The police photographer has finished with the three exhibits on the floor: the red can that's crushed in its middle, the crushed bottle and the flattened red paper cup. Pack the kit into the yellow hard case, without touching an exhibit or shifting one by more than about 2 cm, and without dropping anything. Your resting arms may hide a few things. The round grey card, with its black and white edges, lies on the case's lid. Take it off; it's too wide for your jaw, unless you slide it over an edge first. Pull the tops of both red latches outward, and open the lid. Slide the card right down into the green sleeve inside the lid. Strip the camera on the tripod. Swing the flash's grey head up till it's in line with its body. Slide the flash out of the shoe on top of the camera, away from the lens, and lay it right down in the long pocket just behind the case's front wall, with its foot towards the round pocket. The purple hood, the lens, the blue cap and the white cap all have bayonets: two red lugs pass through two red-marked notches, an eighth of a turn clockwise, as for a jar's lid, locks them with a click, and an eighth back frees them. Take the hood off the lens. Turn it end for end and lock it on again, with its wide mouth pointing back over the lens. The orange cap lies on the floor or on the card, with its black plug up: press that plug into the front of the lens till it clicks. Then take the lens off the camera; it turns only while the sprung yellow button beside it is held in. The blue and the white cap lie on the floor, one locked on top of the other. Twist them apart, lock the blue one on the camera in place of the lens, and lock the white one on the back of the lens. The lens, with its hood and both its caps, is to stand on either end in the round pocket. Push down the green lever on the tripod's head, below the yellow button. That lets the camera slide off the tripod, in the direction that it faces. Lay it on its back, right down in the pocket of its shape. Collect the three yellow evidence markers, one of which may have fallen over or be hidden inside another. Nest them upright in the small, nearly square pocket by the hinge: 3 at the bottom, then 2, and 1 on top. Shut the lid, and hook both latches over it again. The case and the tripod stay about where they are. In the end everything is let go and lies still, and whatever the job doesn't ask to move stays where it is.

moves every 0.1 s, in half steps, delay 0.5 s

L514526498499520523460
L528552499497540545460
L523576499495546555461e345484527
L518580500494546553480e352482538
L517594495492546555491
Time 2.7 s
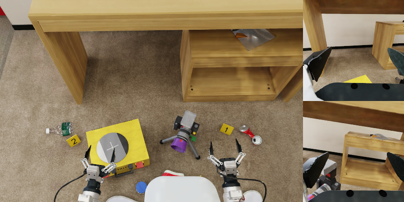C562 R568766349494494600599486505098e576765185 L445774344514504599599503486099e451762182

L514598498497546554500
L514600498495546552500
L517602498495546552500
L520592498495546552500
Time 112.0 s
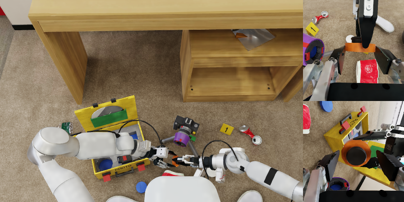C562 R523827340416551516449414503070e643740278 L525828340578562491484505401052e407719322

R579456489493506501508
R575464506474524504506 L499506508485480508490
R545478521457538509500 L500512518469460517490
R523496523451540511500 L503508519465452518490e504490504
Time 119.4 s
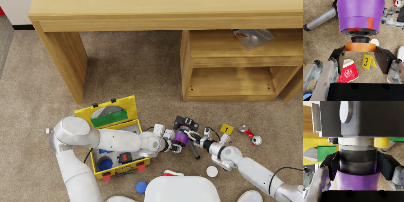C562 R534840382433548557546587480060e633759278 L529839361549585517583459463052e424717332

L506492516
L507492520
L511492525
L512490529
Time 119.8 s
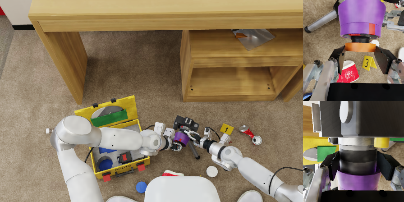C562 R534840382433548557546587480060e633759278 L529839362549586516584460463052e425716332

L511488530
L511490530
L509490522
L506490522
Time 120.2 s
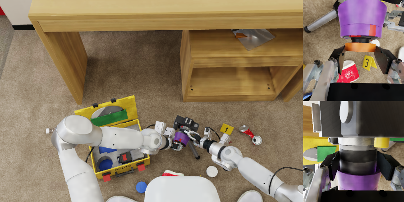C562 R534839382433548557546587480060e633759278 L530839363548586515584460462052e426716333

R497500497 L504490520
R497500497 L506490519e505492503
L506490519e505492503
L500500500500500500490
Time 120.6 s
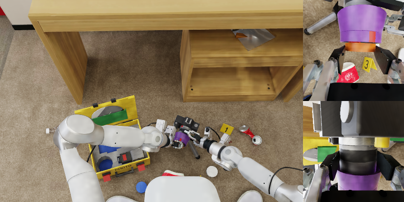C562 R535839383434548557546587480060e633759278 L531839365548586515583460462052e427716333

hold
hold
hold
R499500499500500500520 L500498503500500500521
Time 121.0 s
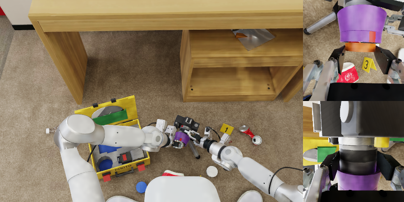C562 R535839383434548557546586480060e633759278 L531839365548586515583460463052e428716334

R499500499500500500520 L500498503500500500521
R499500499500500500518 L501500501500500500518
R503502500500500500506 L500502497500500500506
hold
L500502497
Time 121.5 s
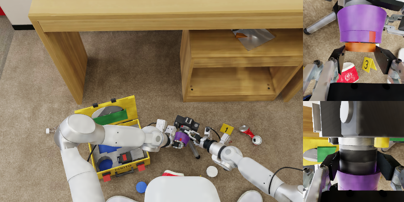C562 R534839382434548557546586480067e633759278 L531839365549586515583460463060e428716334

L502502496
hold
R533478474 L484480485
R564454446503500497500 L468458475
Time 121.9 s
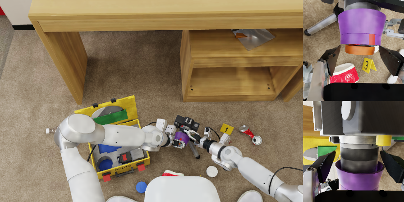C562 R534839382433548557546587480079e635757276 L531839366549586515583459463072e427715333

R573458449518496481460 L460434482503496503509
R555470465532492469460 L461424486504492504509
R530482474538488461460 L487418525508478515506
R523492477541486456460 L509418564511462525500
R513494481540486454461 L547452584515480532500
R510498481538488453473 L560498589513498539500e627528548
